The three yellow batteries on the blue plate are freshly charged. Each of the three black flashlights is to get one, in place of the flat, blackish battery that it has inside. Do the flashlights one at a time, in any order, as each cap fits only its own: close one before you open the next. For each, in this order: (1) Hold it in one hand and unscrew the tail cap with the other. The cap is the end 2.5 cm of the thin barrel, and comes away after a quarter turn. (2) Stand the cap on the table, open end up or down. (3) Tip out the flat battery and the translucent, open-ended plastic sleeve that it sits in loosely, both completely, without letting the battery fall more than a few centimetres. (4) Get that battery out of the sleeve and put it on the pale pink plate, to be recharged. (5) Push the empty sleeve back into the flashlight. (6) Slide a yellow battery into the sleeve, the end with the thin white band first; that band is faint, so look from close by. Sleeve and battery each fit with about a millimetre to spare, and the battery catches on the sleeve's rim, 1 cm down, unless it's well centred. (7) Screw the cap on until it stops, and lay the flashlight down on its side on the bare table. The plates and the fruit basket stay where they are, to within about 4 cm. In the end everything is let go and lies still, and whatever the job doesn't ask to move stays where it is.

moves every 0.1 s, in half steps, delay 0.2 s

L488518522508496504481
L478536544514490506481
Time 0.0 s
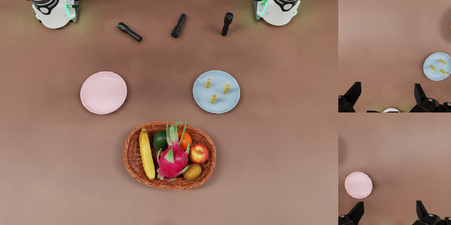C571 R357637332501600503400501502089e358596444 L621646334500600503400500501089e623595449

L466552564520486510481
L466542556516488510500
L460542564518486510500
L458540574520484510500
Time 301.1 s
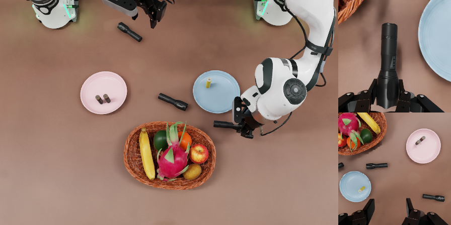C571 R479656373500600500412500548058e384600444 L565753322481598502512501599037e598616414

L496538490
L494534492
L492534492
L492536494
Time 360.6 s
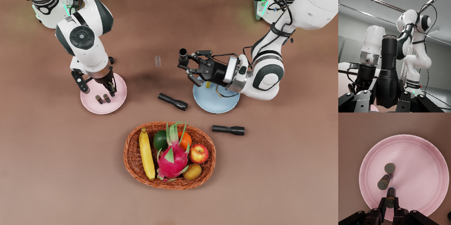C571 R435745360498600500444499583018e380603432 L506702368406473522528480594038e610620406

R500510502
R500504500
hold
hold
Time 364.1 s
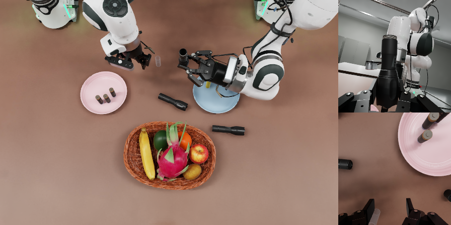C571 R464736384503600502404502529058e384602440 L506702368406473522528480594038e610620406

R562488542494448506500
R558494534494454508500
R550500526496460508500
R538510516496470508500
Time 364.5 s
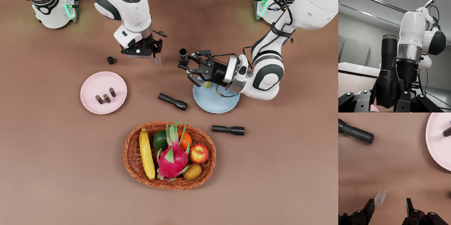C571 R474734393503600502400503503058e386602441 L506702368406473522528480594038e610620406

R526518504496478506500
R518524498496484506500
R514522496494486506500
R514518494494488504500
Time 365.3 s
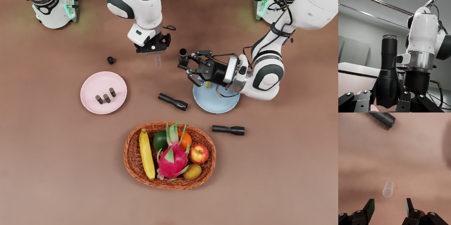C571 R480738399501600503401502485058e391605438 L506702368406473522528480594038e610620406

R512506490494494502500
R510502488492494502500
R508500488492494502500
R508498488492496502500
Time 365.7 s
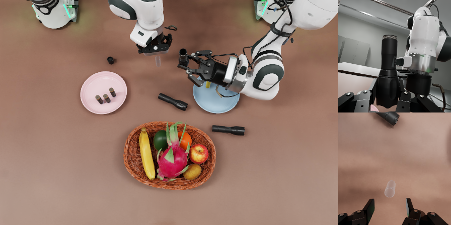C571 R481740400501600503401502483058e392606437 L506702368406473522528480594038e610620406

R506498490494496504500
R506500492
R506500494
hold
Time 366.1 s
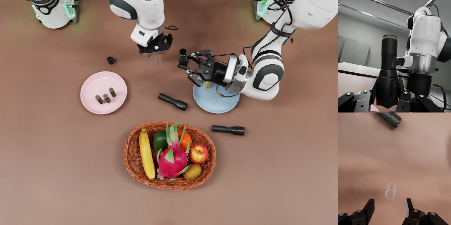C571 R482740399501600501402501480058e392606437 L506702368406473522528480594038e610620406

hold
R496500500
R496498500
R496498500
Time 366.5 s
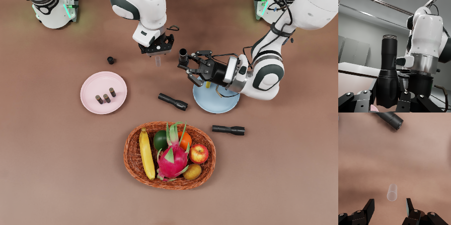C571 R483740398500600501402500480058e393606437 L506702368406473522528480594038e610620406

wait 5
R498518504
R498534504
R500546506
R502552506
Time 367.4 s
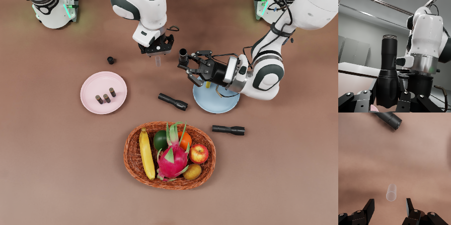C571 R482740398499600501402499481058e393607437 L506702368406473522528480594038e610620406

R504548504
R504542502
R504528500
R504522500
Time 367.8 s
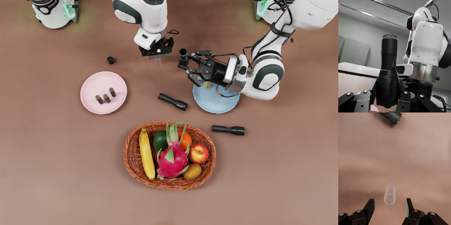C571 R482746399498600501402498481058e396609435 L506702368406473522528480594038e610620406

R504520500
R504522500
R504526500
R504524500
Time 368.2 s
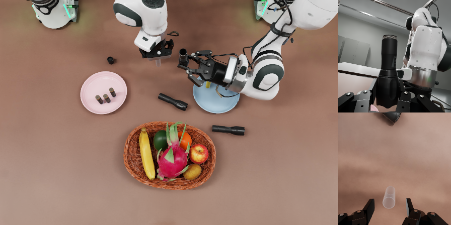C571 R482749399498600501402498481058e397610434 L506702368406473522528480594038e610620406

R504518500
R504512500
R504508500
R506506500
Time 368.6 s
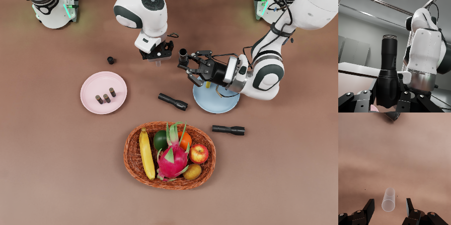C571 R482751399498600501402498481058e398611433 L506702368406473522528480594038e610620406

R502506500
R500506502
R498504502
R496502502
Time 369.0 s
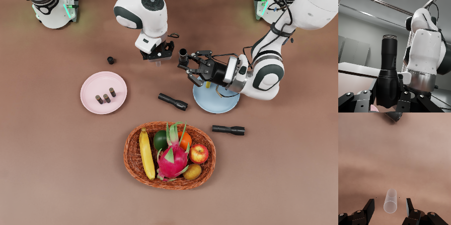C571 R483752399499600501402499481058e398611433 L506702368406473522528480594038e610620406

hold
hold
hold
hold
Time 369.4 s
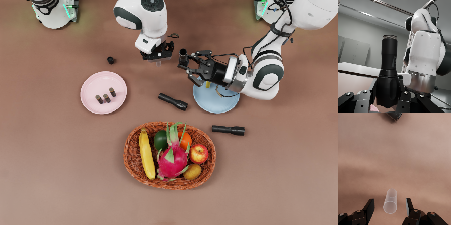C571 R482753399499600501402500481058e398611432 L506702368406473522528480594038e610620406

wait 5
R498496500500500500460
R498496500500500500460
R498498500500500500460
R498498500500500500461
R498498500500500500477
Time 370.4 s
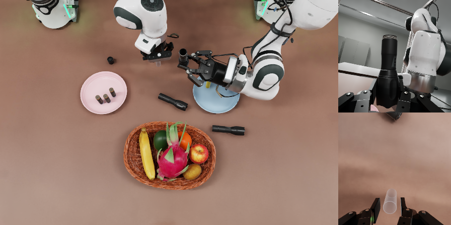C571 R482753399499600501402500481031e398611432 L506702368406473522528480594038e610620406

R498498500500500500477
R498498500500500500477
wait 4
R500468500
R500438498500496500490
R500412500
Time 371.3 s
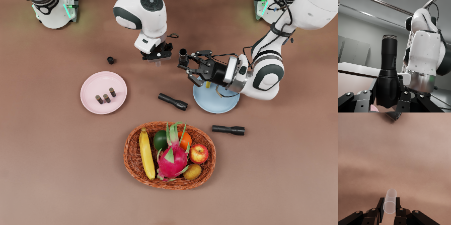C571 R482752399500600500402500481023e398611433 L506702368406473522528480594038e610620406

R498422504
R498418502502484500490
R498418500504474500490
R496416498506466502490
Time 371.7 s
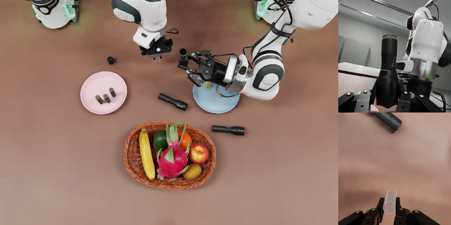C571 R482742397500600497402499480023e394607436 L506702368406473522528480594038e610620406

R498410494508464502490
R502404490510462502490
R508404486510462500490
R512404486510462500490
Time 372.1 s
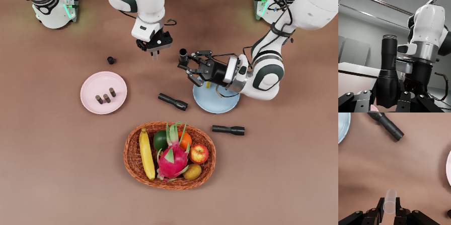C571 R480730394498600495406497465023e388603441 L506702368406473522528480594038e610620406

R514406486510462500490
R514408488510462500490
R516406488512462500490
R516406488512462500490
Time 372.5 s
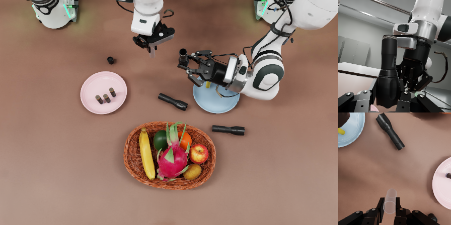C571 R479716389497600494414494449023e384600444 L506702368406473522528480594038e610620406

R516406488512462498490
R518406488512460498490
R516404488512460498490
R518406488512460498490
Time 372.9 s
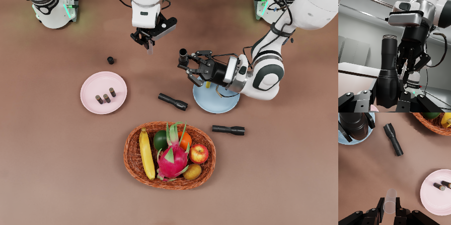C571 R478702385496600492425492434023e381599446 L506702368406473522528480594038e610620406

R518406488512460498490
R520406488514460498490
R520408490514460498490
R520406488514460498490 L474500508
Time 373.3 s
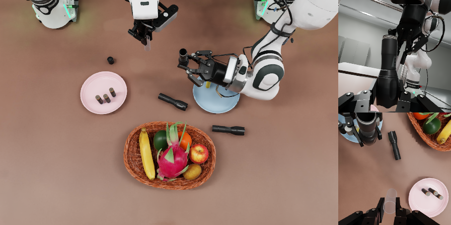C571 R477688380496600491439490422023e380598447 L506702368406473522528480594038e610620406

R520406486512458498490 L448500516
R520408486512458498490 L424500522
R520440486512462498490 L406502524
R522470486512468498490 L402502524
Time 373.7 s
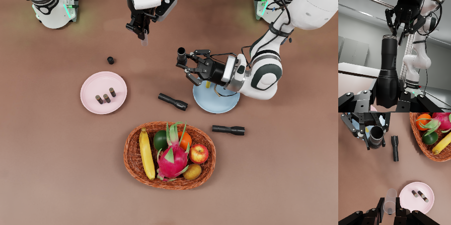C571 R476674376496599491454490412023e379598447 L503702370407472523529481594038e609620406

R522496488512472498490 L410502520
R524510492512478498490 L436502508
R526512496512484498490 L448504504
R528510500512488498490 L456504500
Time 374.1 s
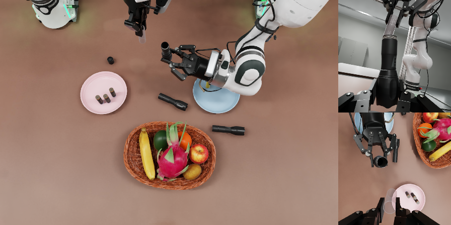C571 R475667373496599490465490407023e379598447 L490702375407472524530481593038e604621406

R530508502512490498490 L458504500
R530506502512492498490 L460502500
R530506502510492496490 L464502500
R528504502510494496490 L466502500
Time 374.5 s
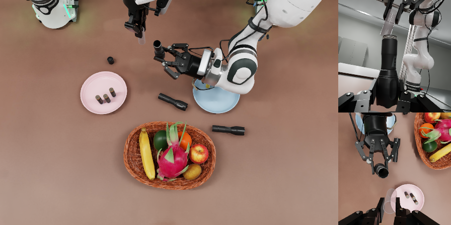C571 R475668373496600491468490406023e379599446 L484702376407472524530481593038e601622406

R524502502508496496490 L470502498e484502506
R516498502506498496490 L470502498e484500506
R508494502 L472502500
R502494504 L476502498
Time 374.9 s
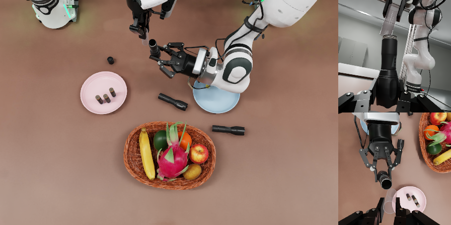C571 R478669373497600494471494405023e381600443 L480702377407472524530481593038e599623406

R498494504 L484504494
R496498504 L490504492
R494498502 L492506490
R494500502 L494506490
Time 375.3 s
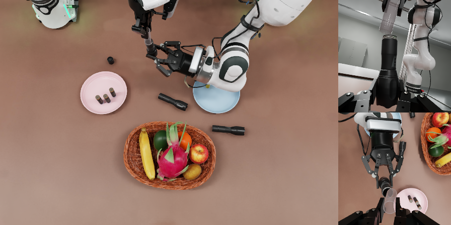C571 R479669373498600496471495404023e382600442 L478701378407471524530481593038e598623407

R494500502 L494504490
R494500502 L494502494
R494500502 L494500496
R494500502 L496500500
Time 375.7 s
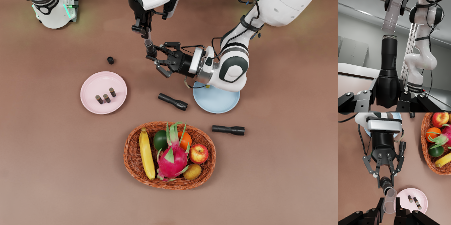C571 R479669373498600496471495404023e382600442 L477702377407472523529481594038e598623406

R494500502
R494500504
R494500504
R496500502
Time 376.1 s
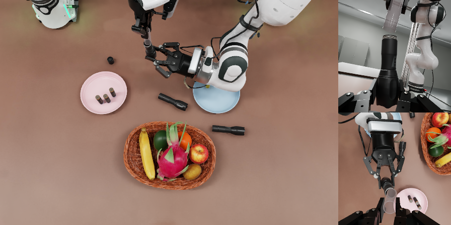C571 R479669372498600496471495404023e382600442 L477702377406473523528481594038e597623407

hold
hold
hold
hold
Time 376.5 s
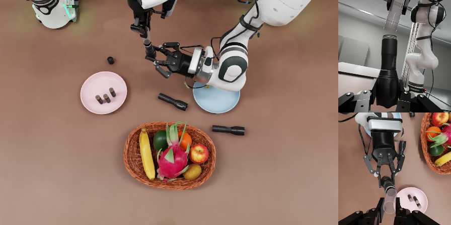C571 R478669373498600495471495404023e382600443 L477702377406473523528481594038e597623407

hold
R502506498
R502512498
R502516500
R502518500
R502516500
R502514500
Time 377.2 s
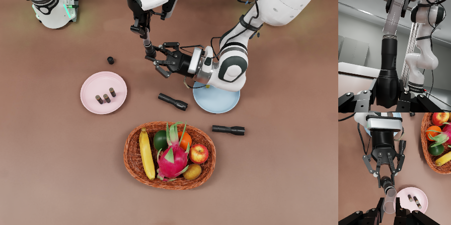C571 R478670373497600495471495404023e381600443 L477702377406473523528481594038e597623407

R502512500
R502510502
R502510502
R502510502
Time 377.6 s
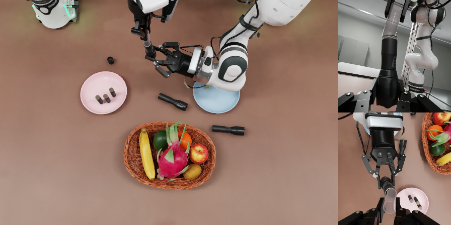C571 R478672373497600496471495404023e381600443 L477702377406473523528481594038e597623407

R502508502
R502506502 L502496500
R504506502 L502496500
R502506502 L502496500
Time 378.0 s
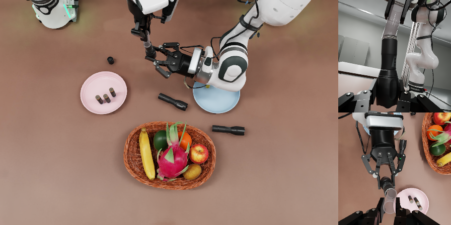C571 R478673373498600495471495404023e381600443 L477703377406473522528480594038e597623407

R502506502
R502504502
R502504502
R502504502 L500496502
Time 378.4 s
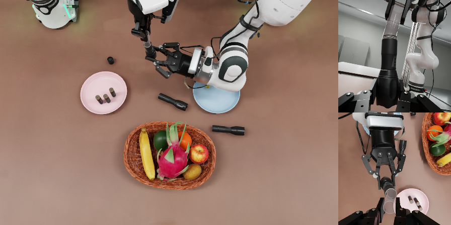C571 R478673373498600495471495404023e381600444 L477703377406473522528480594038e597623407

R502504502 L500496502
R502504502 L500496502
L500496502
L500496500
L500496500
R502498502 L500494500
R502494504 L500494500
R502494504 L500494500
R502494506 L500496500
R502496508
R502496510
R504496512
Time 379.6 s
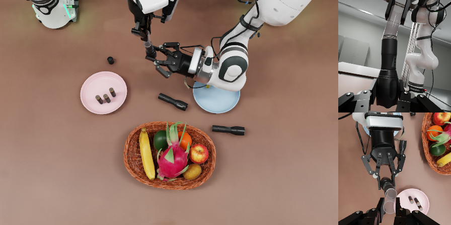C571 R478673373498600495471495405023e381600444 L477702377406473522528480594038e597623407

R502496512
R502496510 L500504498
R502498508 L500504498
R502500508 L500504498
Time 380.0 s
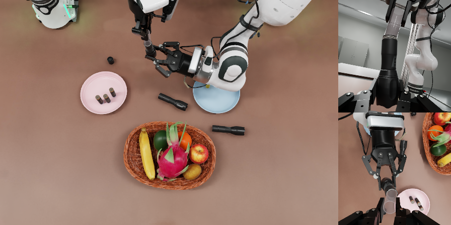C571 R478674374498600495471495405023e381599444 L477702377407472523529480594038e597623407

R502500508 L500504498
R502502510 L500504498
R502504510 L500504498
R502504506508498500490 L500504498
R502504504514498498490
R502506502520498496490
R502506500526498496490
R502508498530496496490
R504506496530494496490
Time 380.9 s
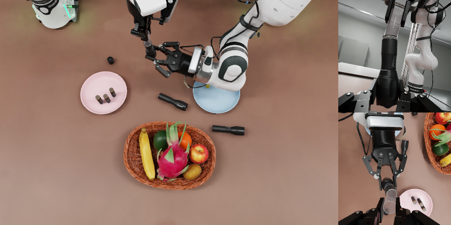C571 R478674374500600499469499405023e381600443 L477702377407472523528480594038e597623407

R506506496532492496490 L502498496
R506506494532492496490 L502498496
R508504496524492498490 L502498496
R508500498518492500490
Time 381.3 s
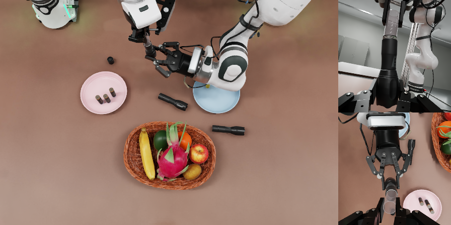C571 R477675373504599510468511406023e381601440 L477702377406473523528480594038e597623407

R510494498510492500490 L502504500
R508488500508492500490 L502506502
R508484500506492500490 L502508502
R508484500506492500490 L502506502
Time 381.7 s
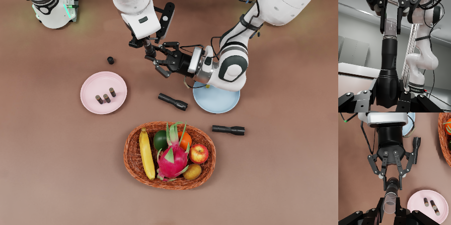C571 R477677373505599516469517407023e383602437 L477701377406473523528481594038e598623407

R508486500506494500490 L502508502
R508486500 L502508502
R506488500 L502510502
R506490500 L502510500
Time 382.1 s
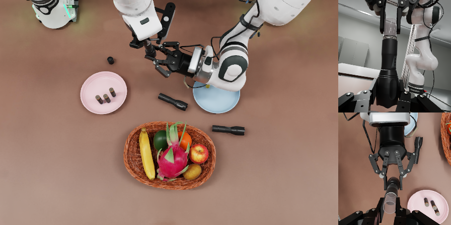C571 R477677373504598519471519406023e383603435 L477701377407472523528481594038e598623407

R506492502 L500508500
R504496502 L498506500
R504498502 L498506500
R504498502 L498504500
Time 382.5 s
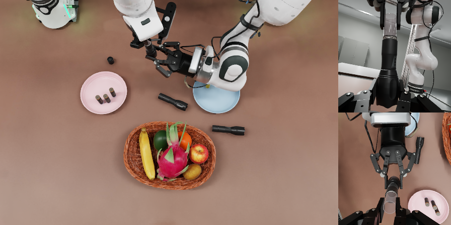C571 R478676372504598520472520406023e384604434 L477701377407472522528481594038e598623407

L496504500
L496504498
L496504498
L496504498
L496504498
L496504498
L496504498
R502502502 L496504498
R500504500 L496504498
R500508500 L496504498
R498510500 L498504498
R498512500 L498504498
R496516500 L496504498
R496518500 L496502498
R496520500 L496502498
R496522500 L496498498
R496524500 L496496498
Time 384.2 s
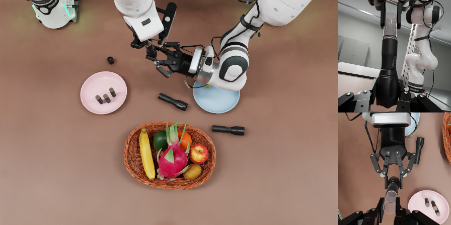C571 R478676373504598520472520406023e384604434 L477702377406472522528480594038e598623407

R496524502 L496496498
R496524502 L496494498
R496526504 L496492498
R496528504 L496492500
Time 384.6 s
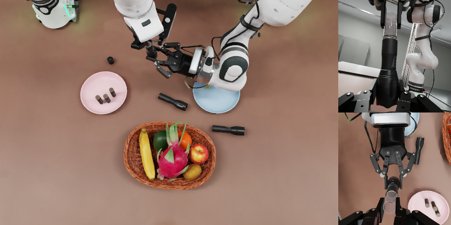C571 R478677372504598520472520406023e384604434 L477703377406473522528480594038e598623406

R496528504 L496492500
R494526506 L498494500
R494524504 L500494500
R494522504 L502494500
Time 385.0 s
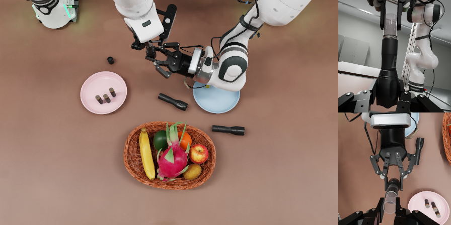C571 R479678372504598520472520406023e384604434 L477703377406473522528480594038e597623407

R492518504 L502494500
R490512504 L502494500
R490506504 L502494500
R490502502 L502492500
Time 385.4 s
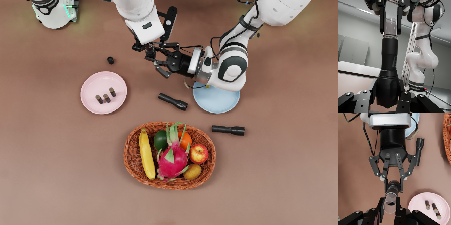C571 R479680373505598520472520406023e384604434 L476703377406474523528480594038e597624407

R490500502 L504492500
R492498500 L504492500
R492498500 L504494500
R492500500 L504494498
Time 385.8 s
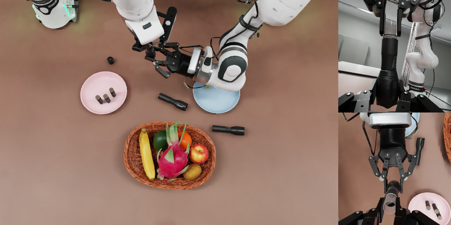C571 R479681373505598519472520406023e384603435 L476703377406474523528480594038e597624407

R492500500 L504496498
R492502500 L504496498
R494500500 L504498498
R494498498 L506500498
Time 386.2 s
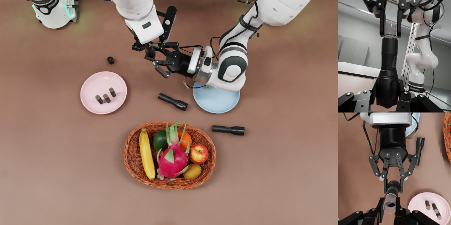C571 R478681373505598519472520406023e384603435 L476702377407473523529481594038e597624407

R496498498 L506502500
R496498498 L506502500
R496498498 L506502500
R496498498 L504502500
R496498498 L504502500
R496498498 L504502500
R496498500 L504502502
L504502502
L502502504
L502502504
L502502504
